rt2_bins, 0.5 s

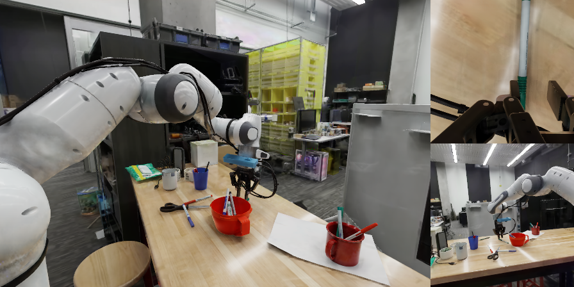R 708 -49 38, -19 3 -98, 2 100 3, 34. Camera -44 -406 432, 82 54 -20, 54 -84 -1

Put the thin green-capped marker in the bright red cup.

0 128 127 128 129 129 128 157
